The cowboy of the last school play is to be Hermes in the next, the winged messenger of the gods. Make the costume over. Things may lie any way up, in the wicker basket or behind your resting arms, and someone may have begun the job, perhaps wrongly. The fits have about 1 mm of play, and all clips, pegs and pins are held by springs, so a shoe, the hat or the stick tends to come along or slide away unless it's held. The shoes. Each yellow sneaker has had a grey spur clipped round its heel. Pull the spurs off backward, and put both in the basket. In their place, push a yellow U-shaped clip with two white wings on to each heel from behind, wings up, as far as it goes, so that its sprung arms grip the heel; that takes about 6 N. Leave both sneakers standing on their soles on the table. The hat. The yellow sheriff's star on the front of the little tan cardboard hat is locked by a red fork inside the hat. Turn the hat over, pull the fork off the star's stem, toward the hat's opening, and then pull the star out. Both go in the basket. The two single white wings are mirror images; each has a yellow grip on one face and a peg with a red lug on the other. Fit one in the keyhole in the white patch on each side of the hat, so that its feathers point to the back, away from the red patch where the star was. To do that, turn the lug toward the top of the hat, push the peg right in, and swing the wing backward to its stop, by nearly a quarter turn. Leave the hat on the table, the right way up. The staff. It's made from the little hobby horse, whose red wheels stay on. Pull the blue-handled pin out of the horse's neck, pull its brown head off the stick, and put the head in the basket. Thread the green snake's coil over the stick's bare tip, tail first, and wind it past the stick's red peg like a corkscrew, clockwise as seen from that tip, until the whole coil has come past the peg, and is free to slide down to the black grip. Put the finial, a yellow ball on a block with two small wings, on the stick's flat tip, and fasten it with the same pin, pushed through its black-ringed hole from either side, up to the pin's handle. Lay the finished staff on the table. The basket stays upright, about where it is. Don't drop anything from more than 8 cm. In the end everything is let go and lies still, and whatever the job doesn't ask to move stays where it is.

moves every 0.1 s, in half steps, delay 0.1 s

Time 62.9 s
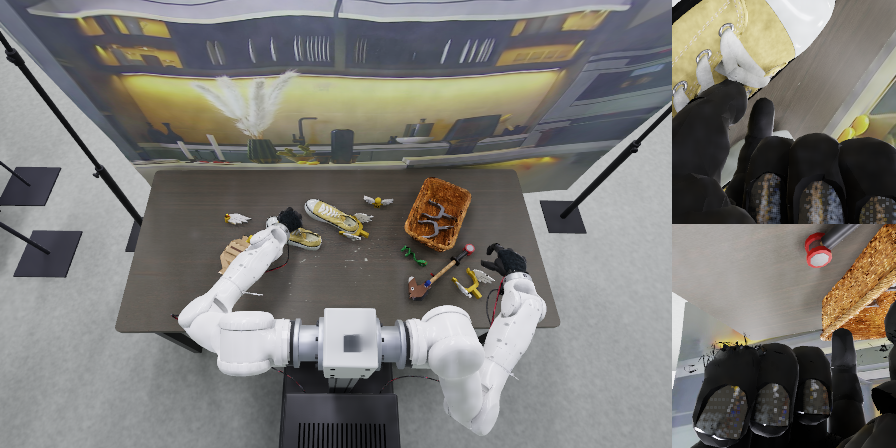C562 R637791371443569545439500421029e593767257 L462825420493599515533488594010e416761311

R523546440511522510500 L500510493
R513530462504514507500 L500510493
R512534465504512507500 L499510494
R514542461509514507500 L499510494
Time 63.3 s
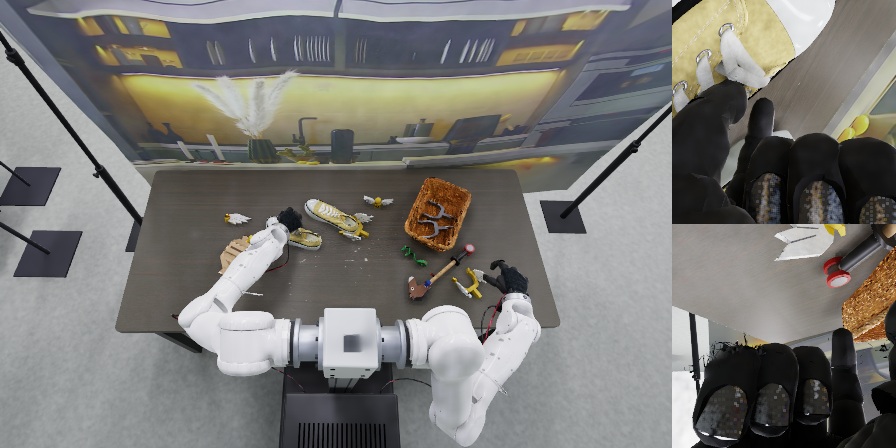C562 R640798362445563555430501429029e584767252 L462825420493599515533488594010e416761311

R518560448508518509500 L500510493
R511538468504512507500 L500510493
R510542473503510505500 L499510494
R512552472506510503500 L499510494
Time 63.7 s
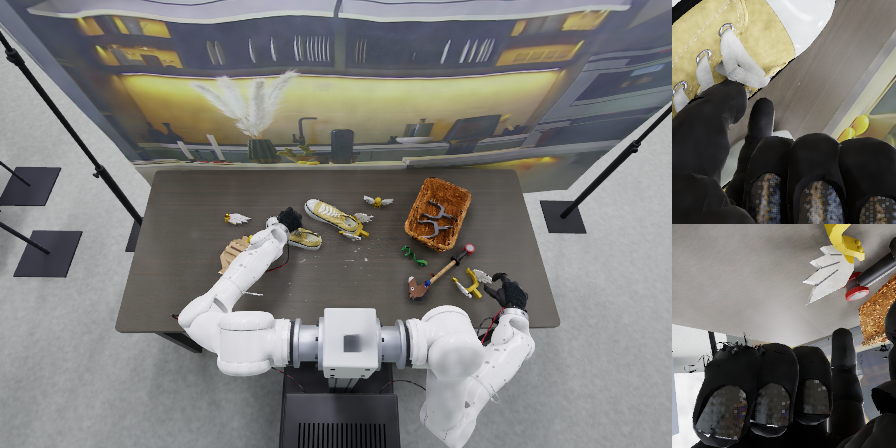C562 R643807354448557563423501436029e578768251 L462825420493599515533488594010e416761311

R510566469506512506500 L500510493
R505546481503508505500 L500510493
R504538486502506503500 L499510494
R503534489504504502500 L499510494
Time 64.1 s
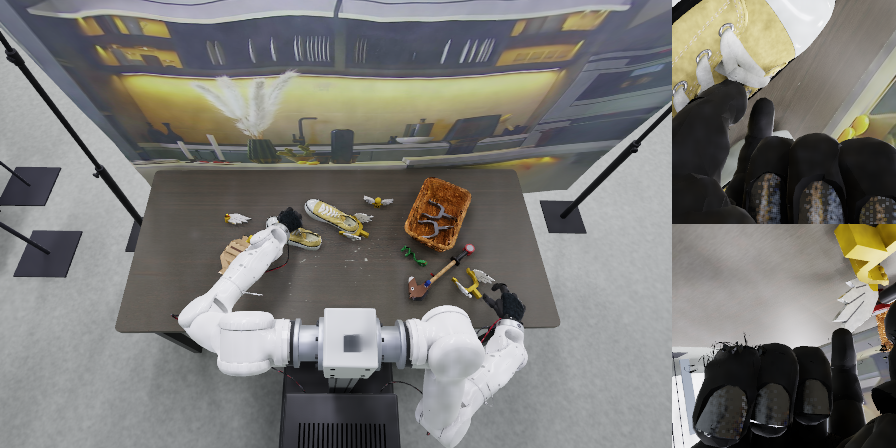C562 R645817349451554568419501441029e576769252 L462825420493599515533488594010e416761311

R500534488502504503500 L500510493
R502528492502504503500 L500510493
R501522495 L499510494
R500518496501502502500 L499510494
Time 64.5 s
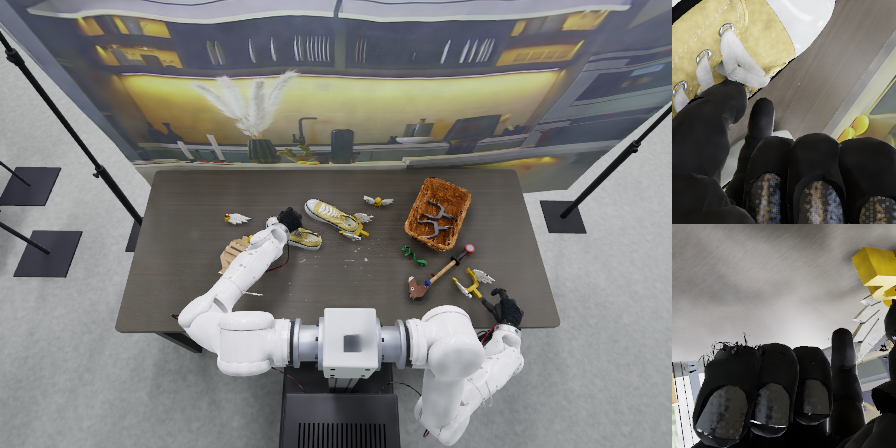C562 R646823347452553570417501444029e575769253 L462825420493599515533488594010e416761311

R501514497 L500510493
R501514497503502501500 L500510493
R501514497 L499510494
R501514497501502502500e506498499 L499510494
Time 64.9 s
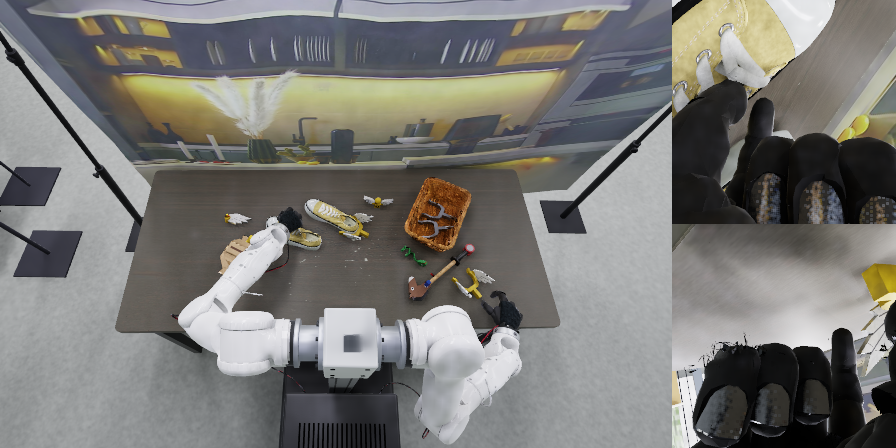C562 R646826346453552571417501445029e576770254 L462825420493599515533488594010e416761311

R500508500 L500510493
R497504499 L500510493
L499510494
L499510494
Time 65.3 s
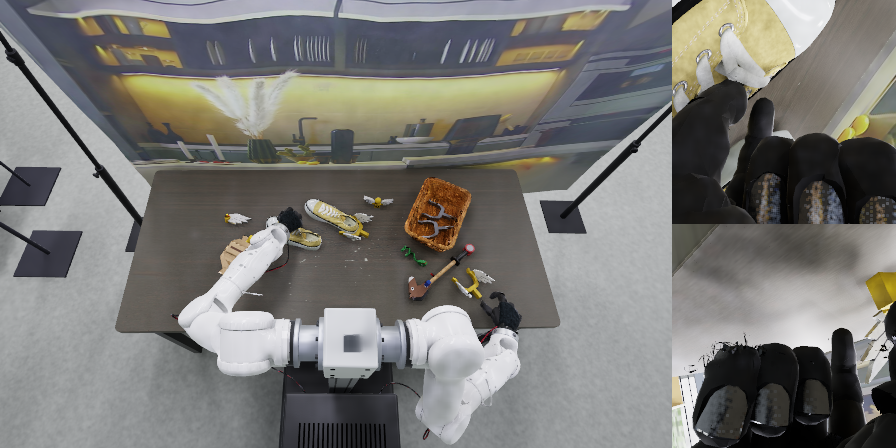C562 R646827346453551572416501445029e576770254 L462825420493599515533488594010e416761311

L500510493
L500510493
L499510494
L499510494
L500510493
R489512513 L500510493
R480520526503502501500 L499510494
R479518524 L499510494
R484514521 L500510493
R491512519 L500510493
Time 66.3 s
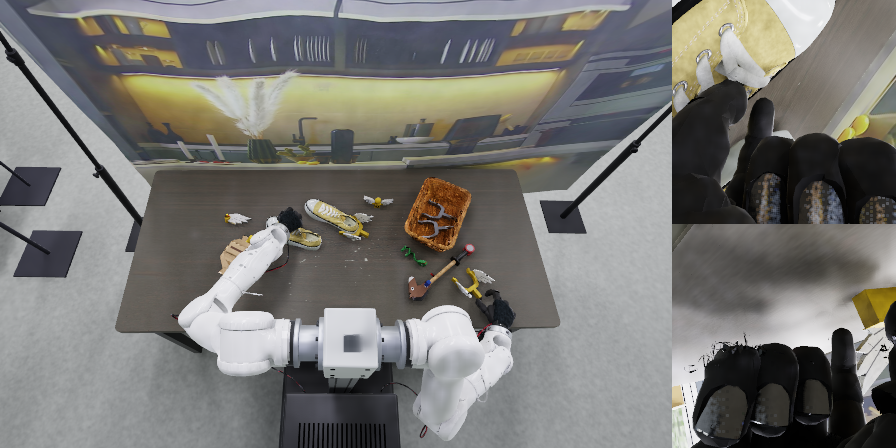C562 R643830349454550573416501446029e575771256 L462825420493599515533488594010e416761311

R489512520 L499510494
R492508514 L499510494
R493508511 L500510493
R493508511 L500510493
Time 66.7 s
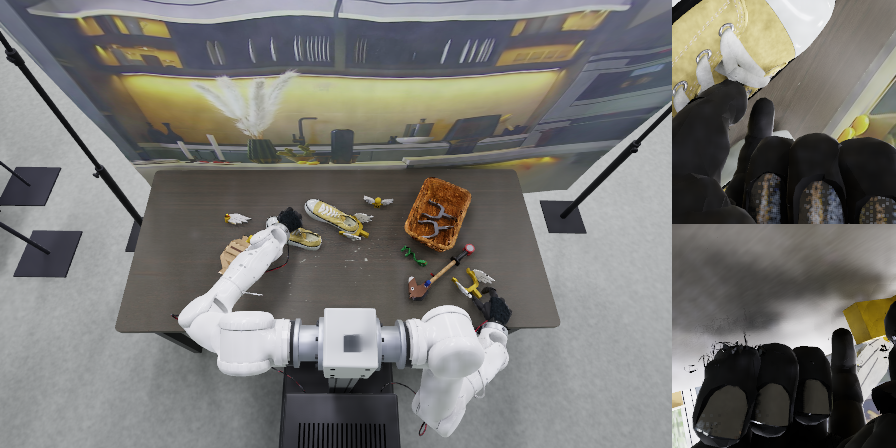C562 R642832352454550573416501446029e575772258 L462825420493599515533488594010e416761311

R494504510 L499510494
R494496510500500500488 L499510494
R493488511500500500488 L500510493
R494490510500500500477 L500510493
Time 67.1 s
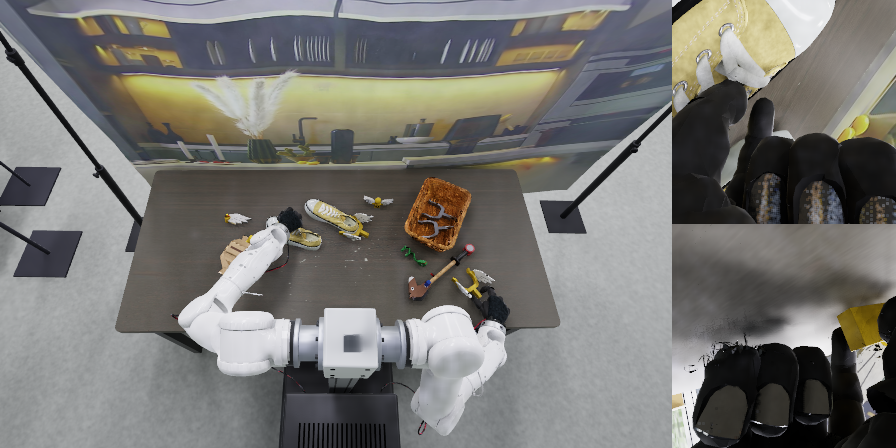C562 R640833353454550573416501446022e574772258 L462825420493599515533488594010e416761311

R499494505500500500483 L499510494
R498500501500500500494 L499510494
R498500501500500500494 L499510494
R501500502500500500494 L500510493
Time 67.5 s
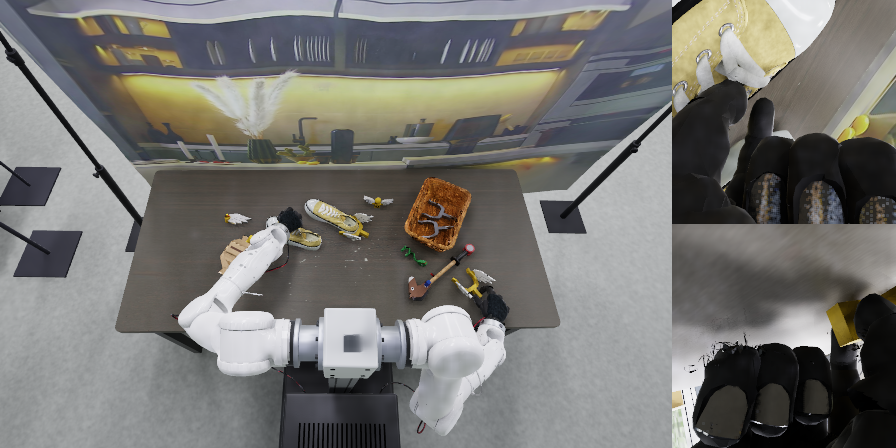C562 R640832354454550573416501446009e573772258 L462825420493599515533488594010e416761311

L500510493
L499510494
L499510494
L499510494
L500510493
L500510493
L499510494
L499510494
L500510493
L500510493
R500464500500498500494 L499510494
R500426500 L499510494
R504400502499486505494 L500510493
R502398503494472510494 L500510493
R509396507494466510494 L499510494
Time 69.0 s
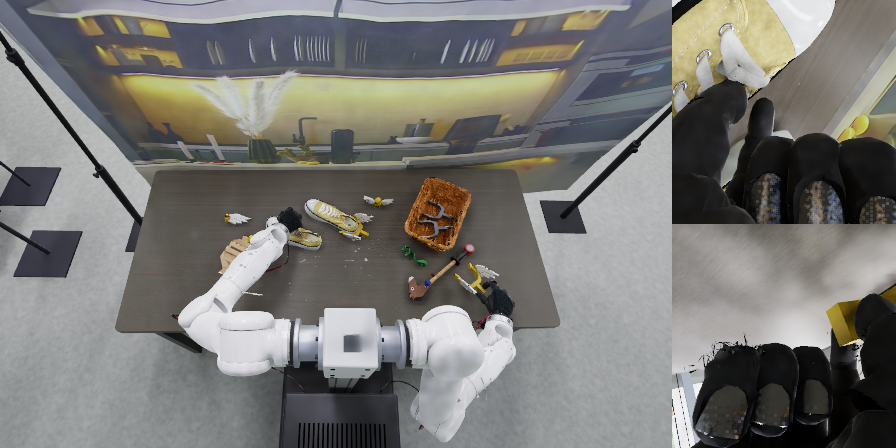C562 R639818355446549568420495440009e575770254 L462825420493599515533488594010e416761311

R509402507493466511494 L499510494
R507408505493466511494 L500510493
R506408506493464511494 L500510493
R502412508491464512494e602450503 L499510494
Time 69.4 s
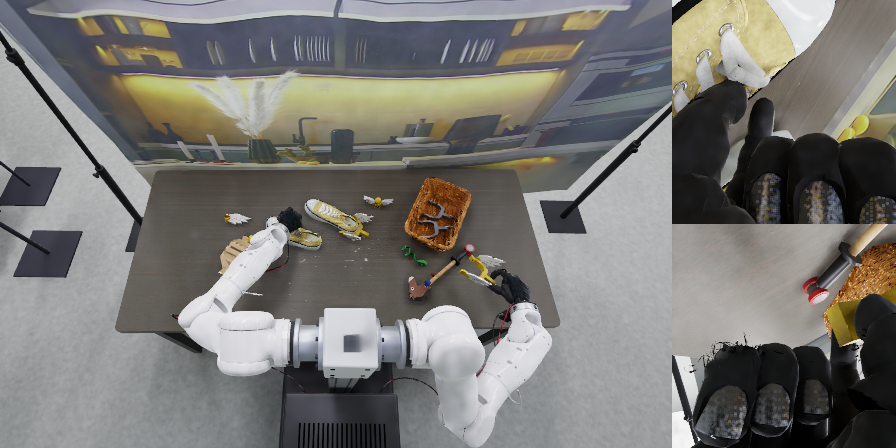C562 R640798357426545550439484423009e592764252 L462825420493599515533488594010e416761311

R501418509491466512494e598446510 L499510494
R488426512491466512494 L499510494
R477432516493466511494 L500510493
R462438522494464513494 L500510493
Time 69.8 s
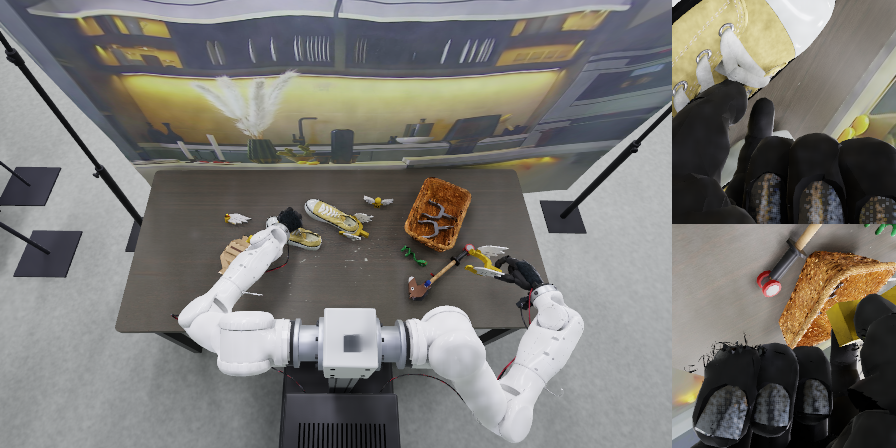C562 R638781359412539527462475411009e611755255 L462825420493599515533488594010e416761311

R452444528494464513494 L499510494
R444458531494468510494 L499510494
R439470531495472507494 L499510494
R440478528496476509494 L500510493
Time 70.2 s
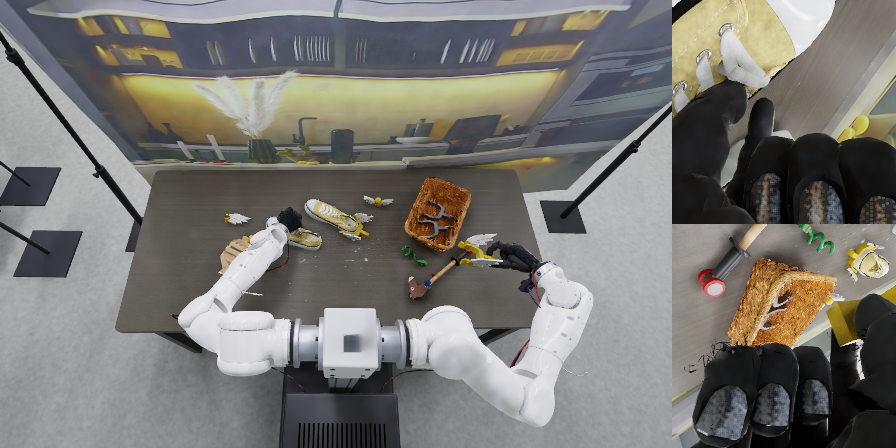C562 R627771364405532503487469406009e622748263 L462825420493599515533488594010e416761311

R438482529498478508494 L500510493
R436488529497478506494 L499510494
R431488529497478506494 L499510494
R453490518499486505494 L500510493
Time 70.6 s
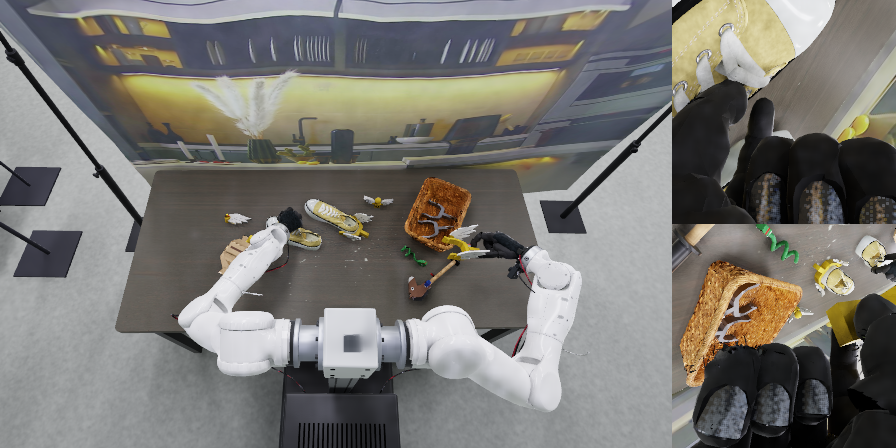C562 R615768370404527487503466406009e626746270 L462825420493599515533488594010e416761311

R451496519500488504494 L500510493
R441498526499486505494 L499510494
R428496528499482505494 L499510494
R451496519500488504494 L500510493
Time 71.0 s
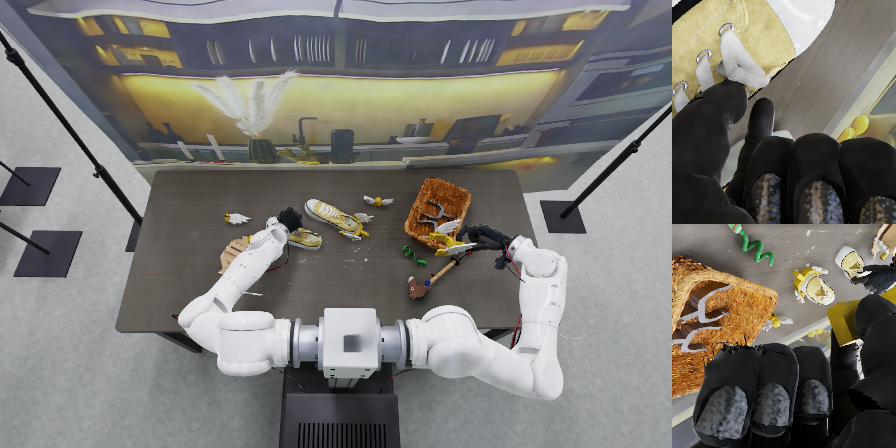C562 R604767375405524477514465407009e628745275 L462825420493599515533488594010e416761311

R451500519500490504494 L499510494
R440504524500488504494 L499510494
R427504526499486503494 L499510494
R450502518499490503494 L499510494
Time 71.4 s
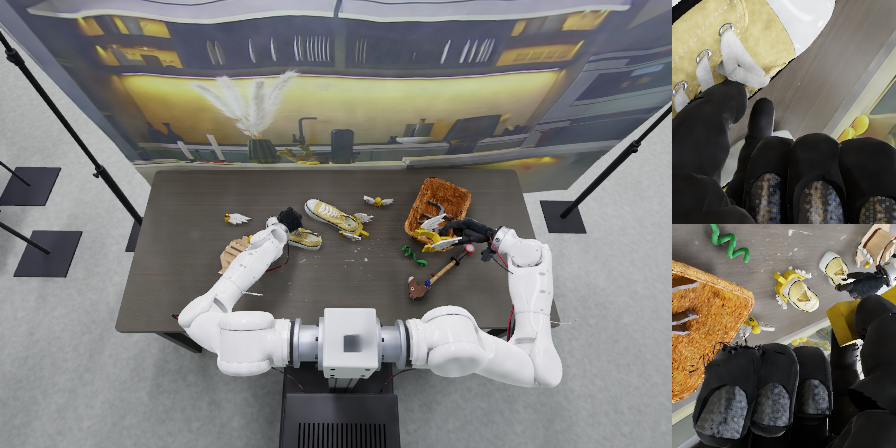C562 R593767379407521470522466409009e629745281 L462825420493599515533488594010e416761311

R452504517501492502494 L500510493
R440510521501494502494 L500510493
R428512524502492503494 L499510494
R449506516502494503494 L499510494
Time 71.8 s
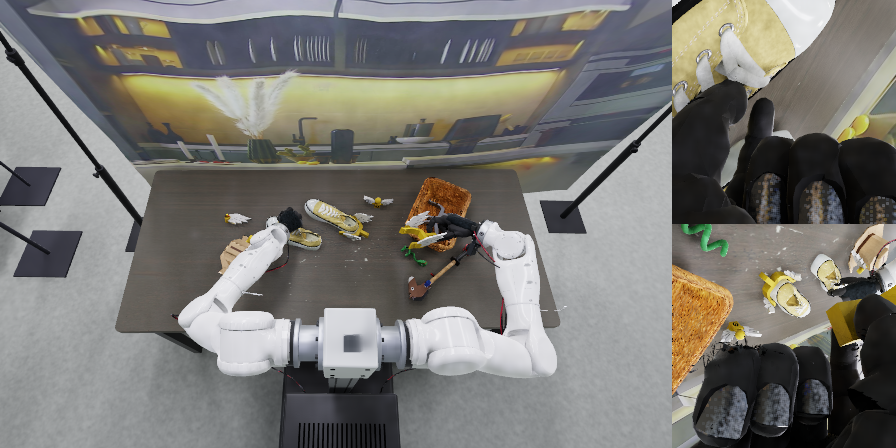C562 R583769383409521465527466410009e628747287 L462825420493599515533488594010e416761311

R449510516e494508517 L499510494
R439516519502498499494e490514518 L499510494
R427522515503496498494 L499510494
R449510512 L499510494
